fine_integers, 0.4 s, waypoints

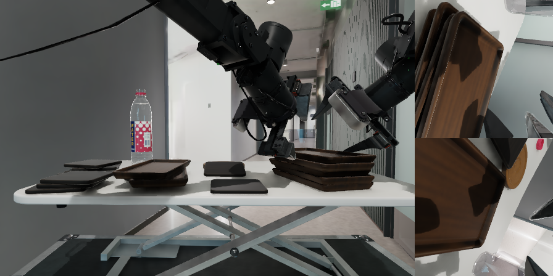R 518 -263 94, 54 57 -62, 43 45 78, 88. L 485 -183 91, 61 -55 -57, 42 -38 82, 88. Camera -34 -10 107, 100 1 -4, 1 -100 0
51846,-26265,9375,9523,23837,11535,8780,48455,-18319,9112,20249,8919,4734,8780

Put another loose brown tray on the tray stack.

51656,-27267,10775,9449,23999,11809,8780,48241,-16922,11112,20115,8948,4791,8780
